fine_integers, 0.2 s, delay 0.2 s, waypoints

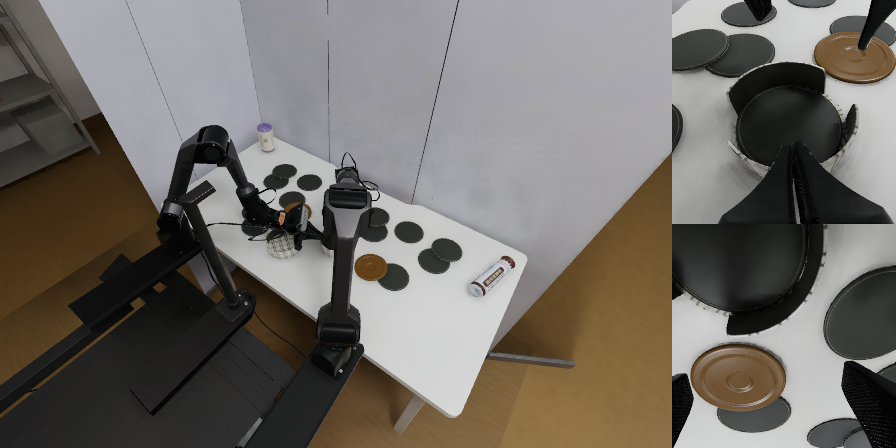R 334 -145 78, -1 -23 -97, 100 2 -1, 99. L 279 -31 48, 49 -71 -50, -82 -57 0, 0. Camera -265 -489 890, 54 39 -74, 59 -81 0
33379,-14512,7765,20770,21276,-2555,9886,27863,-3086,4782,21068,-10989,12162,0

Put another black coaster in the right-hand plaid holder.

37643,-18245,7703,22076,21171,-1383,9980,27755,-3165,4960,21210,-10976,12039,0
